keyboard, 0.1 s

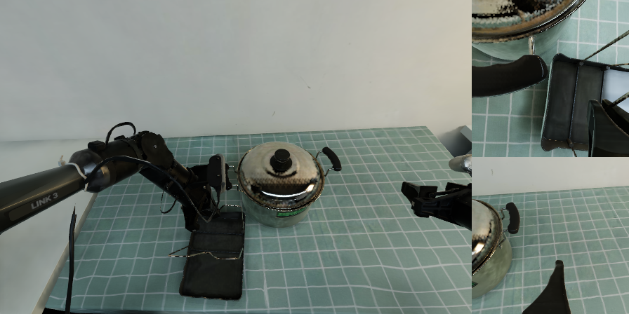R 343 348 215, 6 58 82, 100 -1 -7, 70. L -72 444 228, 43 90 -5, 6 -9 -99, 3. Camera 573, -4 75 66, 100 5 0

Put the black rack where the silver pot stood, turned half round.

L> x3
